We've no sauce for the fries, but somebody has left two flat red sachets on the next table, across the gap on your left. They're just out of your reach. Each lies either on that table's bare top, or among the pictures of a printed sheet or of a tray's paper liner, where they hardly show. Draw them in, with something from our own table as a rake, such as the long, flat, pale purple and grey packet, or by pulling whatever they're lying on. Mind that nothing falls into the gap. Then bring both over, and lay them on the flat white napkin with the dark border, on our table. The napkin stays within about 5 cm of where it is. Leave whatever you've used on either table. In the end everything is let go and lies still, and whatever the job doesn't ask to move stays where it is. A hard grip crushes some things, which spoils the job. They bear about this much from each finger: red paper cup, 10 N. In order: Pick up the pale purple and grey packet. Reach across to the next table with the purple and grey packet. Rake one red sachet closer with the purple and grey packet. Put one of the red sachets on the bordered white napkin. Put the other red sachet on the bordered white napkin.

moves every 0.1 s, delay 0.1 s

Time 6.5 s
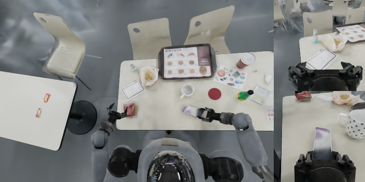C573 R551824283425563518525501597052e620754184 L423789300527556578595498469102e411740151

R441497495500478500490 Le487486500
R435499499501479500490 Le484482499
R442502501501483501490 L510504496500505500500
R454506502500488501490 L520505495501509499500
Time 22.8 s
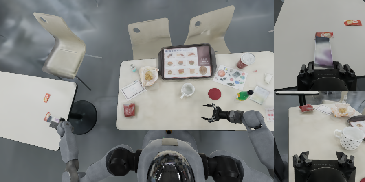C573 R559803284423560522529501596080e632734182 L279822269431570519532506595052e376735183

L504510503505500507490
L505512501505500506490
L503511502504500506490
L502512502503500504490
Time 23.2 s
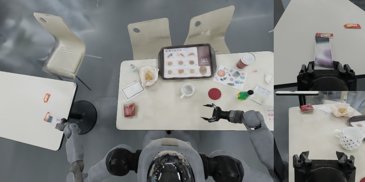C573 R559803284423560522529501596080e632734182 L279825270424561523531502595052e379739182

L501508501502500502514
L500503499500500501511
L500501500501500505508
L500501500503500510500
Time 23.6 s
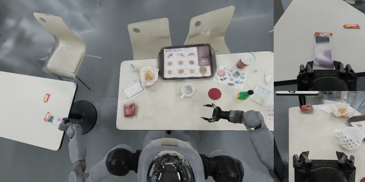C573 R559803284423560522529501596080e632734182 L279826271421555525531501595062e381743182

L503504498504500515500
L503504498505500518500
L504505498505500514500
L502505497503500511500
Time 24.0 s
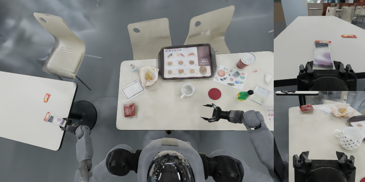C573 R559803284423560522529501596080e632734182 L280827271410534528531501595062e385749182

L500502499501500506474
L500504499500500501474
L499500499500500500482
L499501500500500500485
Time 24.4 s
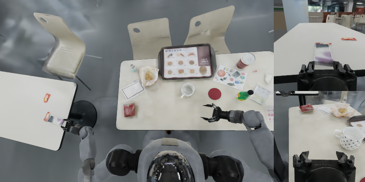C573 R559803284423560522529501596080e632734182 L280827270409529529531501595052e387752183

L500500500500500500485
L500500500500500500485
L500489501
L500478502500501499490
L499471520497503495490
L499471537495505492490
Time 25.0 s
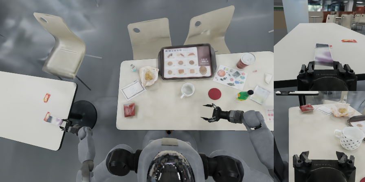C573 R559803284423560522529501596080e632734182 L280822271410534528531503595052e384748183

L498472554494508489490e479483517
L498480556492508487490e478486526
L497482553494507488490
L496482549494506489490
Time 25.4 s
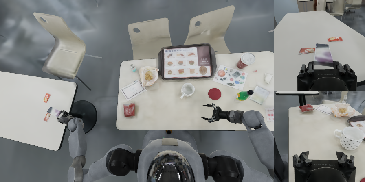C573 R559803284423560522529501596080e632734182 L280813294421552534543505590052e376740190

L495489533495504491490
L495490526496503494490
L497498509497501497490
L497498503
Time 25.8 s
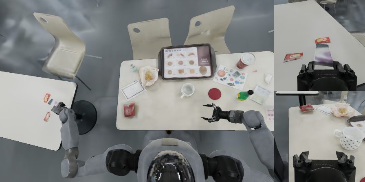C573 R559803284423560522529501596080e632734182 L279810305429561534548507588052e370736200

L499502498
hold
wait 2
L487500506500500499490
L474500512499500498490
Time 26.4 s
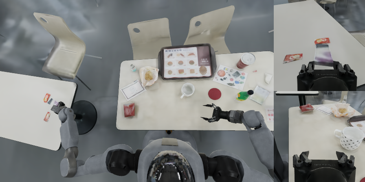C573 R559803284423560522529501596080e632734182 L278810305429562534548507588052e369735203

L454497519498499497490
L443500522497499496490
L442502514496498498490
L449508506497497499490
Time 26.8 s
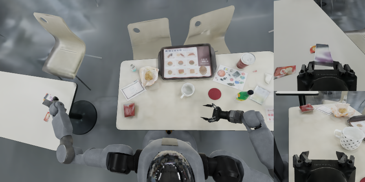C573 R559803284423560522529501596080e632734182 L259810317433566533550507586052e367732224

L467516502499497498490
L480519498500497499490
L489515493499497499490
L495511494498498498490
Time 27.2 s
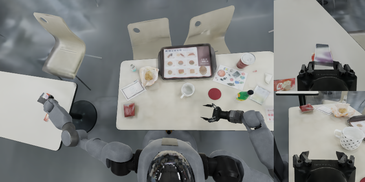C573 R559803284423560522529501596080e632734182 L251815319433567532549507587052e370735243

L502502493496499495490
L510498492495500491490
L514495492496500494490
L517496494498500497490
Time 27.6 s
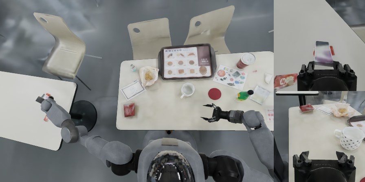C573 R559803284423560522529501596080e632734182 L253816315439574527547508588052e370733244

L521499497498502499490
L522499499
L522500497e490486468
L522500497e490480472
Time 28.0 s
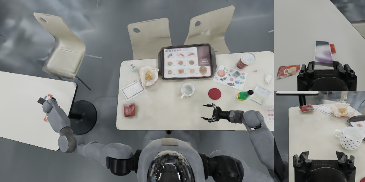C573 R559803284423560522529501596080e632734182 L261816313440575526547507588052e366731231

L521500494499503501490
L522501495
L522501495
L522501496
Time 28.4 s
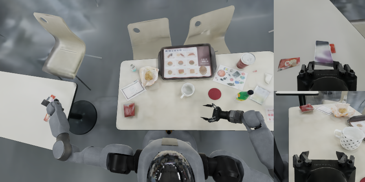C573 R559803284423560522529501596080e632734182 L268816309439575527549508587052e363724221

L522501495
L522502494e498487487
L523502494e499491486
L523502494
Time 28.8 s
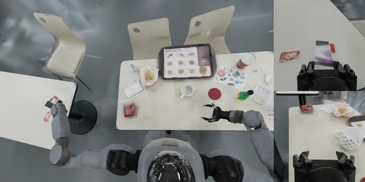C573 R559803284423560522529501596080e632734182 L276816306439575527549509587052e363720214

L523502494
L522502494
L522502494
L522502494
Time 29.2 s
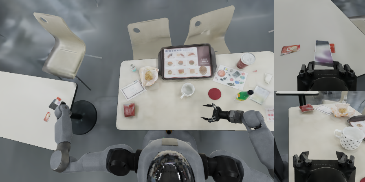C573 R559803284423560522529501596080e632734182 L283816303439575527549509587052e364721208

L514502497
L506502500
hold
hold
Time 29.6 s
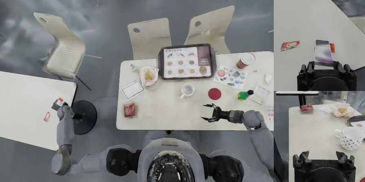C573 R559803284423560522529501596080e632734182 L286816302440575527549508587052e364722205

hold
L502490506501501501490
L502480513503501503490
L503492535508504509490
L504510551512506513490
L507521554512507514490
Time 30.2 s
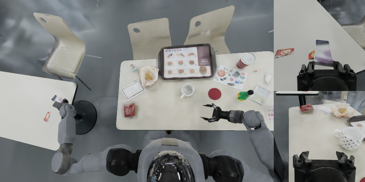C573 R559803284423560522529501596080e632734182 L288815316434564539553504585052e365726209

L503520554513506516490
L502528538509504511490
L501536518505501504490
L495522505502499502490
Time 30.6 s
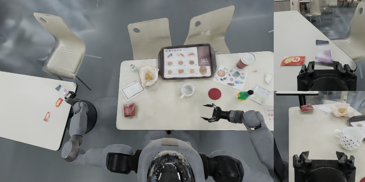C573 R559803284423560522529501596080e632734182 L290825332428547551559502581052e369738219

L495512500
L495504500
L498505499
L499504498500500500525
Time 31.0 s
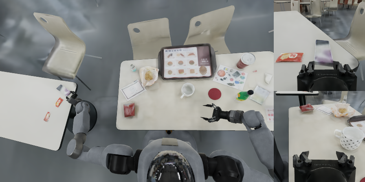C573 R559803284423560522529501596080e632734182 L289828333427546551558501581052e371744222

L500503498500500500525
L499501498500500500520
L499500498500500500506
L499485498
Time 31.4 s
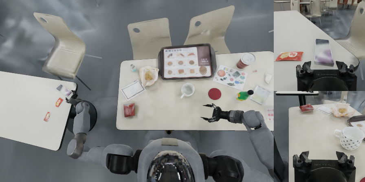C573 R559803284423560522529501596080e632734182 L290829333428546551558501581075e371743221

L500471497
L489472485495499494513e486469486
L479486471491498486513e486465488
L467497463490496485518
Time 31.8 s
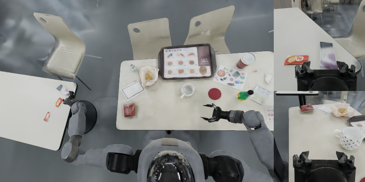C573 R559803284423560522529501596080e632734182 L286822325432558546557501582086e367734218

L463506462489496485511
L469510466491496488511
L472504473494496492507
L486503486497498496500
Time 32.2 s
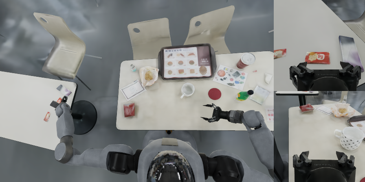C573 R559803284423560522529501596080e632734182 L276825314442573536554502584099e364727219

L492499494
hold
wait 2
L497500502
L495502502
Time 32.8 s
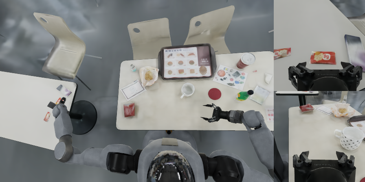C573 R559803284423560522529501596080e632734182 L273825312443575534553502585101e364727220

L495503501
L495504500
L495504501
L495504501501500500500
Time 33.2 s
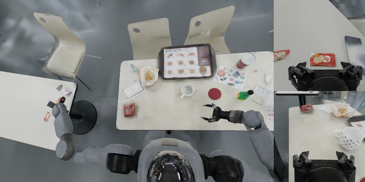C573 R559803284423560522529501596080e632734182 L271826313443575534553502585101e365730222

L495504500
L495504500
L495503501
L496505501
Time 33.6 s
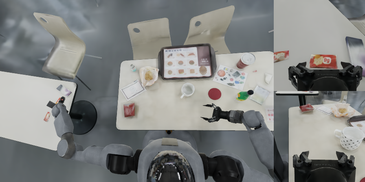C573 R559803284423560522529501596080e632734182 L269828314443574535553501585101e366732225

L496505500500501500500
L497505499e500500505
L497505498
L498505500
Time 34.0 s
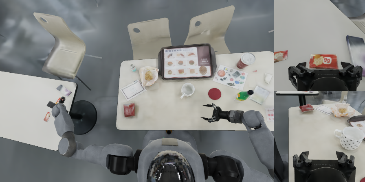C573 R559803284423560522529501596080e632734182 L269830314443574535554501584101e367733227

L499504500
L500506499
L499506499
L501507498
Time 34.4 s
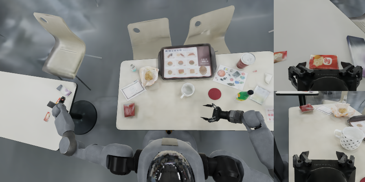C573 R559803284423560522529501596080e632734182 L268831315443574536554501584102e367734228

L502509497
L500500500500500500500
L500500500
hold
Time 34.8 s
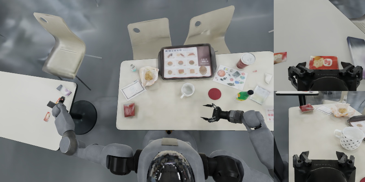C573 R559803284423560522529501596080e632734182 L267831315442573536554501584102e367735229

hold
L500500499500500500460
L500499499500500500460
L502499500500500500460
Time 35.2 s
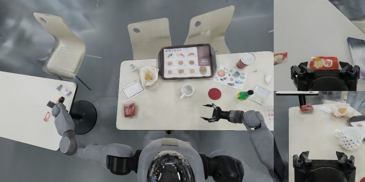C573 R559803284423560522529501596080e632734182 L266829315442573536554501584080e367734228

L504501499499500499460
L503500499499500499461
L503498498499500499475
L502497498500500500488
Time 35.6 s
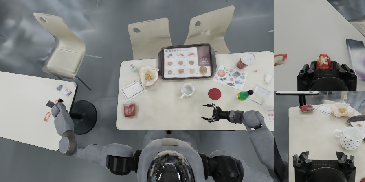C573 R559803284423560522529501596080e632734182 L267828315442574536554501584032e367733228

L500496499
L500491500
L499486501
L503476499
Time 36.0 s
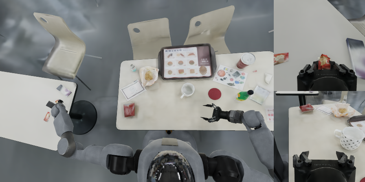C573 R559803284423560522529501596080e632734182 L267826314442573536554501584031e365729225

L508471496
L506480500
L505494504
L502501501e499496502
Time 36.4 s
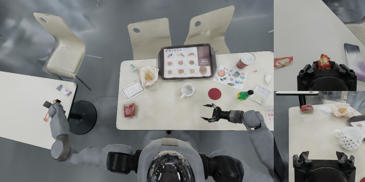C573 R559803284423560522529501596080e632734182 L269819313442573536554501584031e363722222

hold
L499498501
L499497502
L500498501
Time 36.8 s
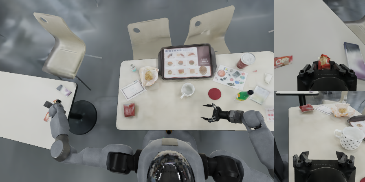C573 R559803284423560522529501596080e632734182 L269819313442573536554501584031e363721222

hold
hold
hold
hold
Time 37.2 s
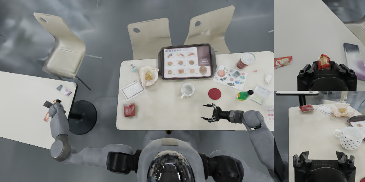C573 R559803284423560522529501596080e632734182 L269818313442573536554501584031e362719222

hold
L513497506499502499500
L526494512499504499500
L543488523502503502500
L555488527503501504500
L568490531503501504500
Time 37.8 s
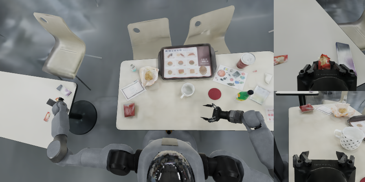C573 R559803284423560522529501596080e632734182 L280815318441571537554502584031e361714221

L570489532504500504500e501506495
L572490530504501504500e501507501
L572492528504502503500
L572493525503504503500
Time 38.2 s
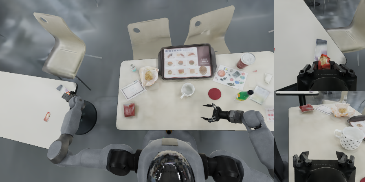C573 R559803284423560522529501596080e632734182 L309810330435564540553501585031e362715221

L572493524502505502500
L573497521501506500500
L573497520501508500500e508535500
L573497518501510499500
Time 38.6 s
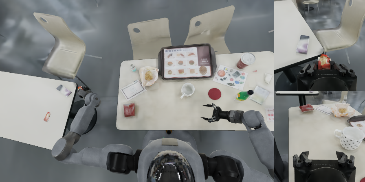C573 R559803284423560522529501596080e632734182 L337807338436561546560502580031e363723223

L574499516500511497500
L572498513499513497500
L572499511499514497500
L572501507498515497500e509522500
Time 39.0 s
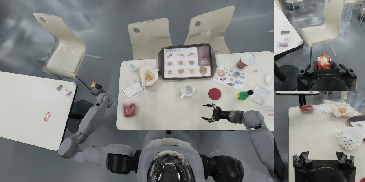C573 R559803284423560522529501596080e632734182 L366807343447564556573501569031e366732223

L573503506497516497500e510524499
L572503504497517496500
L571502504497517496500
L571505502496518497500
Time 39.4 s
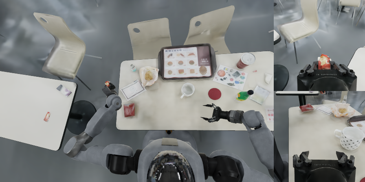C573 R559803284423560522529501596080e632734182 L391809344462568562585500552031e369739224

L572508501496518497500e516529506
L570513500497516498500e520533506
L569519499497515498500
L563522499497514498500
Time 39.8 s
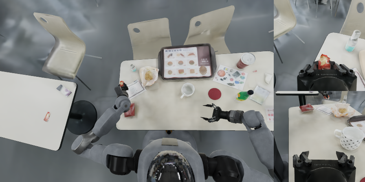C573 R559803284423560522529501596080e632734182 L423814344482573566596500527031e376751228

L557523499498511499500
L534525499499506500500
L517527499
L502522500
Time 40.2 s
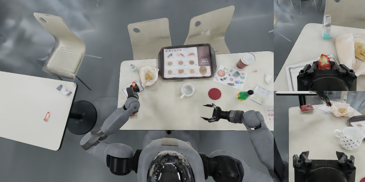C573 R559803284423560522529501596080e632734182 L439824344489574566599499517031e382758231

L501518499
L498509500500500500540
L499505499500500500540
L499501501500500500540
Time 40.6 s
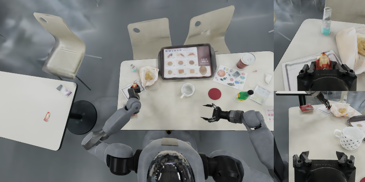C573 R559803284423560522529501596080e632734182 L440828344490574566599499517050e383760231

L499501500500500500534e497496504
L499501500500500500523e496495504
L500501501500500500512
hold
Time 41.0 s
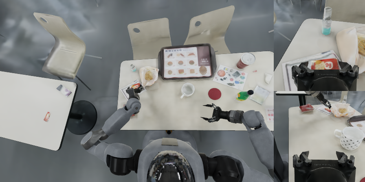C573 R559803284423560522529501596080e632734182 L439828343490574566599499517092e383759231

hold
hold
hold
hold
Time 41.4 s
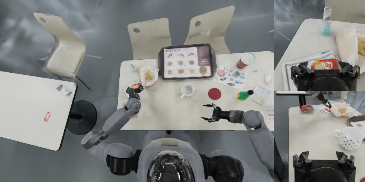C573 R559803284423560522529501596080e632734182 L440828344490574566599499517094e383759231

hold
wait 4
L500486497
L501472493
L490459493501496500500
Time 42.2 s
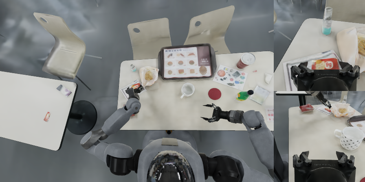C573 R559803284423560522529501596080e632734182 L439824342489575565598499518094e381757231

L478457492501492500500
L456467497501487501500
L442481500501483501500
L433490501501481502500
